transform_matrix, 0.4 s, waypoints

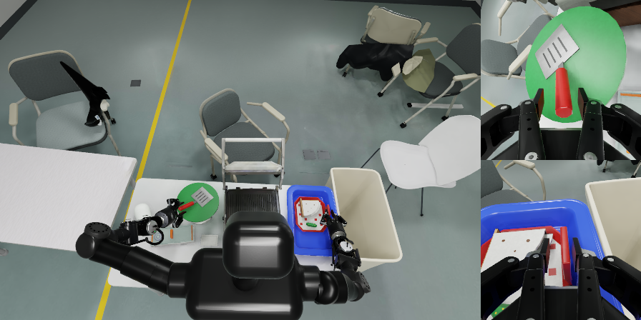R 442 -444 101, 91 3 -42, 0 -100 -7, 29. L 361 311 209, 65 -31 -69, -76 -26 -60, 45. Camera -135 25 1423, 55 2 -84, 7 -100 2
right matrix: 0.423 -0.001 0.906 0.442 -0.066 -0.997 0.030 -0.444 0.904 -0.072 -0.422 0.101; gripper: 0.029
left matrix: -0.005 -0.760 0.650 0.361 -0.916 -0.257 -0.308 0.311 0.401 -0.597 -0.695 0.209; gripper: 0.045

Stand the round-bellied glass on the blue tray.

right matrix: 0.398 0.182 0.899 0.422 0.052 -0.983 0.175 -0.416 0.916 -0.023 -0.401 0.129; gripper: 0.087
left matrix: -0.115 -0.795 0.596 0.345 -0.953 -0.081 -0.292 0.345 0.281 -0.602 -0.748 0.208; gripper: 0.087
